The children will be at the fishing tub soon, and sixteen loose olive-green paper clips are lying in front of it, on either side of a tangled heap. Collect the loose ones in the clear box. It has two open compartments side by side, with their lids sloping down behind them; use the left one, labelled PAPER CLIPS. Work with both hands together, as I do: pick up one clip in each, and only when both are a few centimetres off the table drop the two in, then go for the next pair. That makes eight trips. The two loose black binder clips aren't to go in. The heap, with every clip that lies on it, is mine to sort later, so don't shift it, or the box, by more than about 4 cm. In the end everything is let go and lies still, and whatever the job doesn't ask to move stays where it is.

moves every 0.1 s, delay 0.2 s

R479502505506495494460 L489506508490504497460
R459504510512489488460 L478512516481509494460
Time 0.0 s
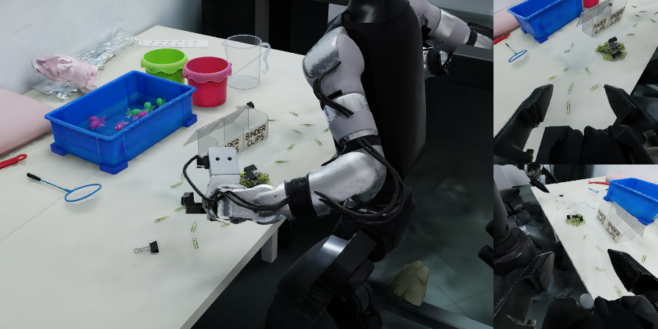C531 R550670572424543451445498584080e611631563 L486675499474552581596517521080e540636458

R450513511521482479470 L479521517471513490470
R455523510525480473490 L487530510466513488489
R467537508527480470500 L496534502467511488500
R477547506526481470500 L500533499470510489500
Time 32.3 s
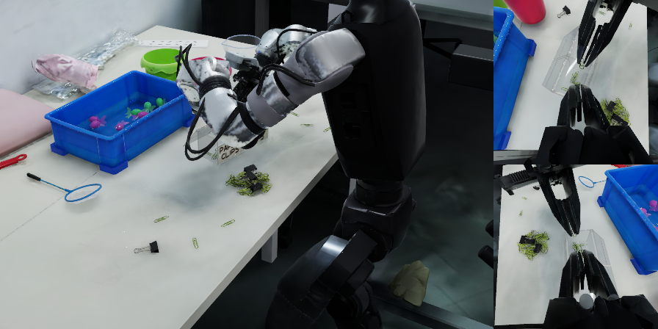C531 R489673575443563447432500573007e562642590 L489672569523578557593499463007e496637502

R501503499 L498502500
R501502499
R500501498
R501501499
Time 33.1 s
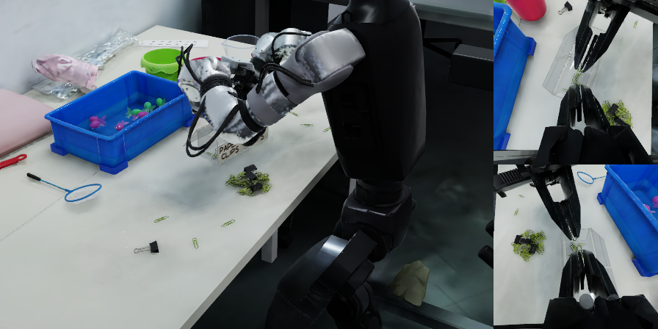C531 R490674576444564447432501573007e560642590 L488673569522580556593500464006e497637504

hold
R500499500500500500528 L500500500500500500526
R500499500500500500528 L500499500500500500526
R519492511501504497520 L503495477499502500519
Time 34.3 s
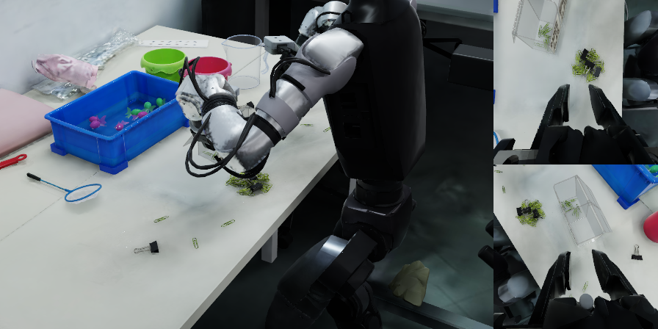C531 R523669595450583475464506593033e584635593 L492671527525589539585499447031e502630471

R538539527508521487500 L506527447496514505500
R526547521506515490500 L501539465498510504500
R519551514505510492500 L498547475498506504500
R512544507503504495500 L500543488499503501500
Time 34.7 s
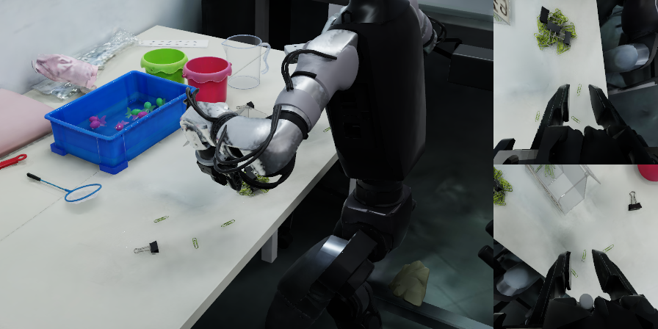C531 R535680602458590492487503599033e590636589 L496680508527591530576499435031e509626460

R508536503502502497500 L503537490497501500500
R506523502 L502525494
R505517500 L503518493
R505509501 L503510493
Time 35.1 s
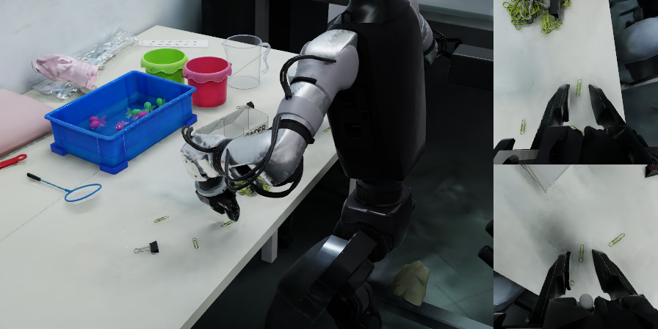C531 R536692603460592495491502600033e590639586 L495691507525592530574502433031e511630461

R505505501 L503507494
R507505500 L503506494
R507505500 L504506494498498498500
R507505500 L504506494499498498500
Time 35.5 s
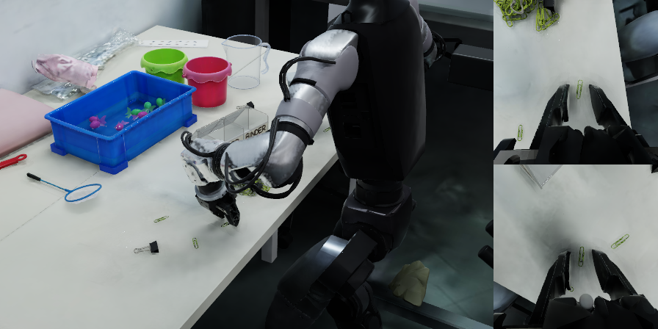C531 R536694604459591496491501600033e590640585 L495693507526592529572502431032e510631462

R507505499 L504506494499498498500
R508505499499501497500 L504506494499497499500
R508505499 L504506494498497499500
R508505499 L503506494498497499500
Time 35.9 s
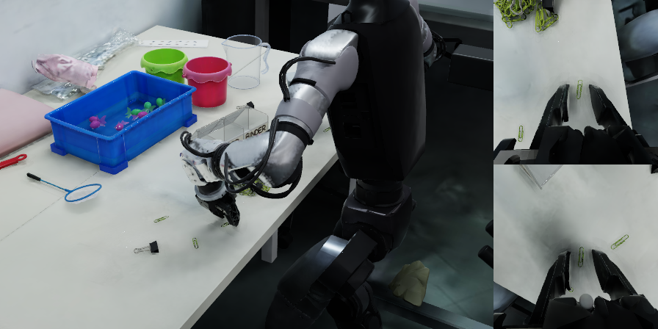C531 R536694604459591496491501600033e590640585 L495693507526592529571502430032e510631463

R508505500500501497467 L503505493498497498468
R508505499500501497467 L503504493498497499468
R508505499500501497481 L502502495499496500482
R508505501500502497495 L502502495499496499495
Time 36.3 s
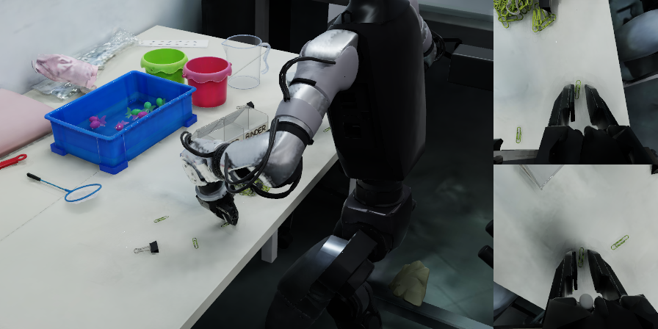C531 R535694604459591495490501600012e590640585 L495693507527592528571501430013e510631462

R508505501500501497495 L502502495499497499495
R508504501500501497495 L502502494499498499495
R505485500500500498495 L502483499499497499495
R503465498499499499495 L502463503499497498495
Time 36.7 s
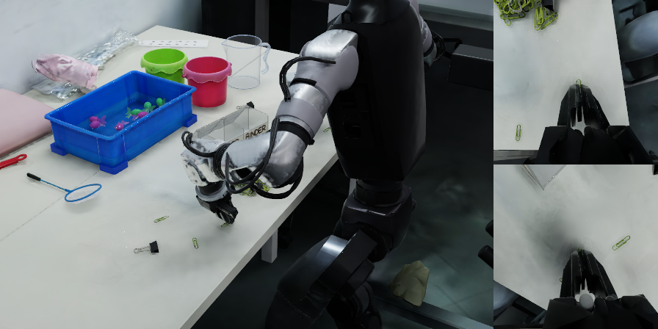C531 R535694603459591495490501599005e590640586 L495693507526592529573501431006e510630462

R484447488497489507495 L500451528503493496495
R467441478494481514495 L497452550507488493495
R453452470492474518495 L496464565510483491495
R449464466491472519495 L497475564509482489495
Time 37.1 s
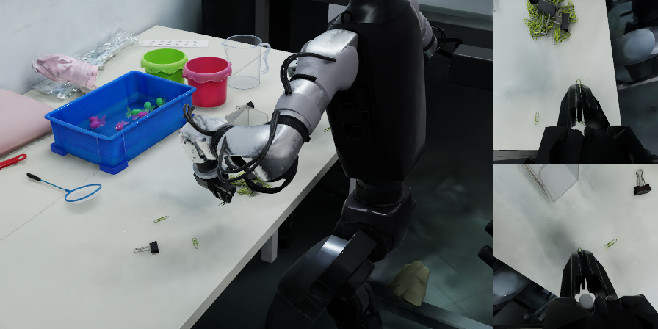C531 R531679601455589489480502598005e588637590 L492679517523591535577505436006e507629465

R445480462490471519495 L498488566507482488495
R444491460490471518495 L495495567506482489495
R443503458491475515495 L492504567504483491495
R443511460494479512495 L489508565503486493495
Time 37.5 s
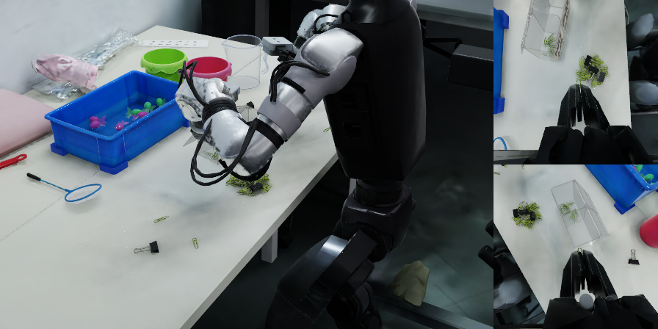C531 R510668588443573462447503585005e577637593 L491669545525582552588504452006e500635481

R454518467497488506495 L489512553500491496495
R464521476500494501495 L490515541498495498495
R482515488 L493513519497497499495
R492507496 L496508506
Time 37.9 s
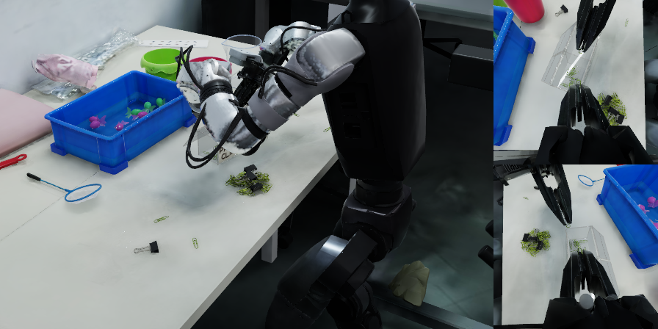C531 R493671576444563447432502574005e564641591 L488670565523578558593501462006e497638498

L497504498
hold
R498498500
R498498500
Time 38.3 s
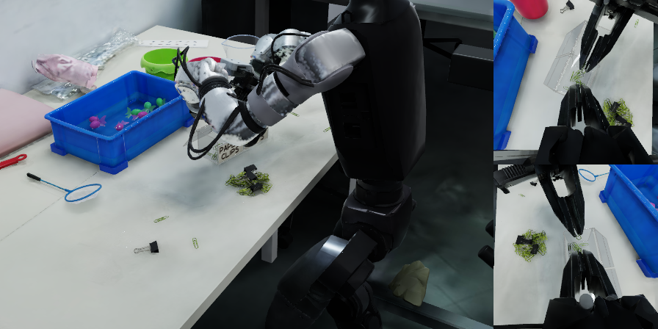C531 R490675574445565447432503573005e560642590 L487673568522579557593499464006e497637503

R498498500
R499498500
hold
hold
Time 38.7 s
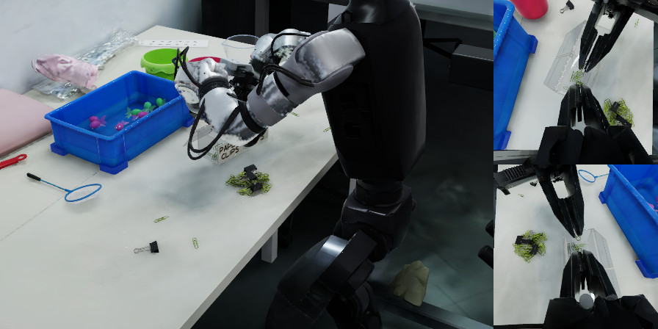C531 R490674574445565447432502573005e559642590 L487673568522579557593499464006e497637503

hold
R500499500500500501532 L500499500500500500529
R500498500500500501532 L500499500500500500529
R516492518500505498523 L491497477498501501521
R533486537501510495505 L483495454496502502500
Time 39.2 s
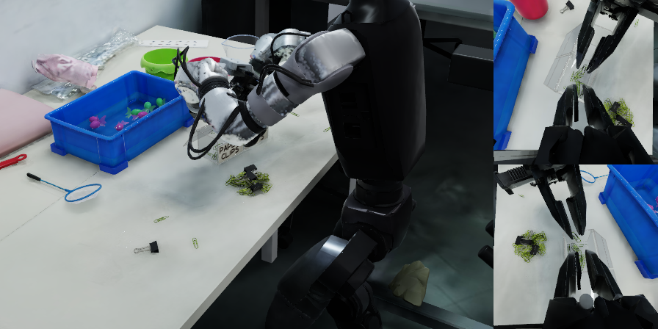C531 R489674574445564447432501573022e561642590 L487673568522579557593499464021e497637502

R549482554503523489500 L475493434493504504500
R553479556503531485500 L477490430491507504500
R556486560504539482500 L475494425488508505500
R557493563505542480500 L474499424487508506500
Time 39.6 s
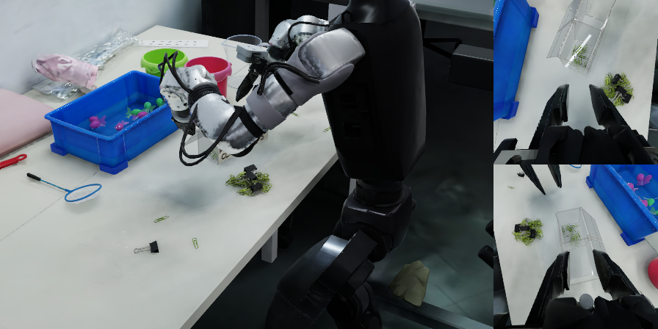C531 R505670591443573463450504586036e571638594 L477672547518586547592501462033e495633489

R556513562505543480500 L473510426487508506500
R555528561506543480500 L472519426487507506500
R543548546504534483500 L477537442490505504500e503495489
R533560535504526486500 L481550454492504504500e501505503
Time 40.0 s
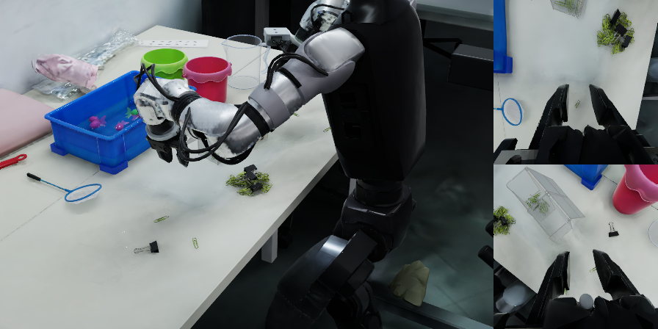C531 R521671608450586491491506599036e579635595 L469674523516593532589501454033e495628478

R520556519502514492500 L491550475495502501500
R513547509502506495500 L497542487
R508529505502502497500 L499526493
R506520502501501497500 L500517494
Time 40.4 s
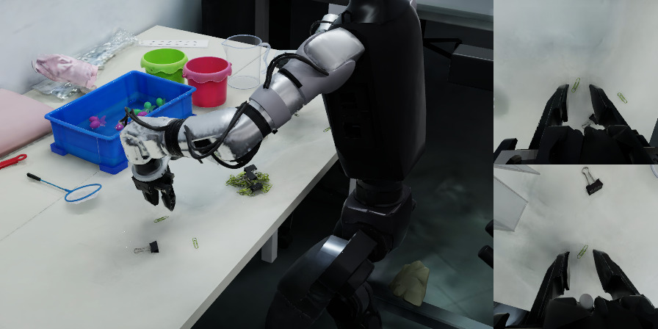C531 R530690618460592505519503598036e579641590 L464690511514596524586500449033e495629478

R506511502 L499508495
R505507501 L500505496
R506505499 L502505495
R506505498 L502505495
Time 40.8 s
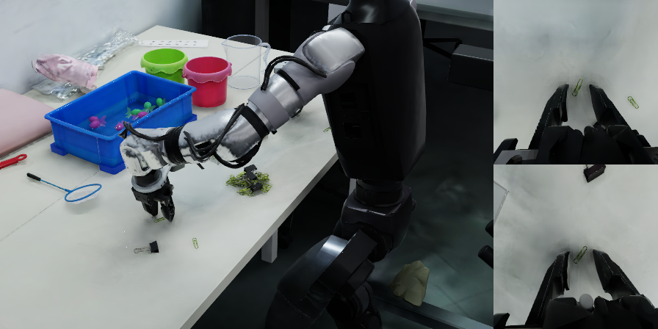C531 R530694619460592507520502598036e578642589 L463693510514596524586500448034e495631481

R506505498 L502505495
R507505498 L502505495
R506505498 L502505495
R506505499 L502505495
R506505499500500498464 L502505495499498499466
R506505499500500498464 L502505495499498500466
R506505498499501498478 L502505495499498500480
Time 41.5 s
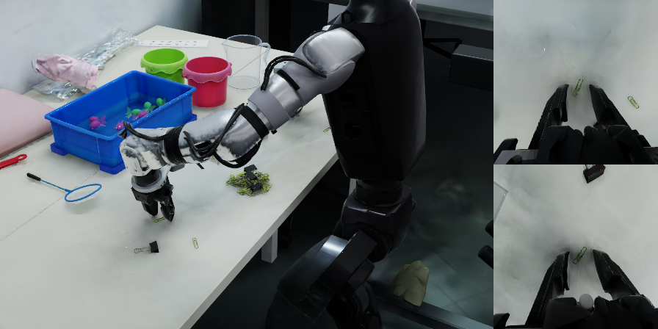C531 R530694619460592507519501598029e578643589 L463693510514596524585500448027e495631481

R507505499499501498495 L502505496499498499494
R507504499500501498495 L502505496499498499494
R506504499500501498495 L502504496499498499494
R503484496499500499495 L504484500
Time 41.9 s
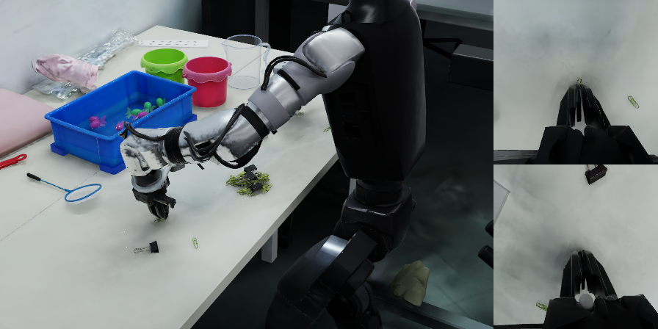C531 R529694618460591506518501598005e579642589 L463693510514596524585501448007e495630480

R500464493499498500495 L505465503500498499494
R481448477497483508495 L514452527506497496494
R462443464496470517495 L521449552513495494494
R452455453494462521495 L528460567516493491494
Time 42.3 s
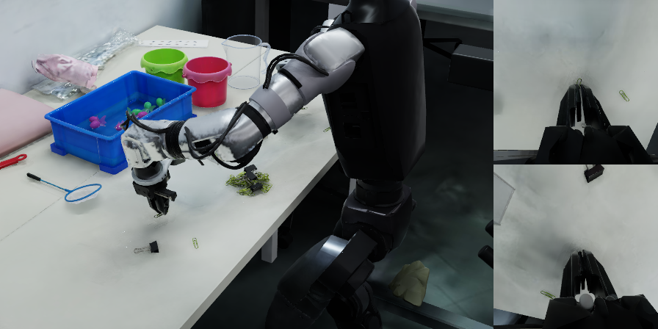C531 R530685616461592505514501599005e579640591 L464685512513596523586501450007e495629478

R450466448493459522495 L529468572517491491494
R449478446493458522495 L531479574517491490494
R449484446494457522495 L530485573517491491494
R447494442495462520495 L529492572514493493494
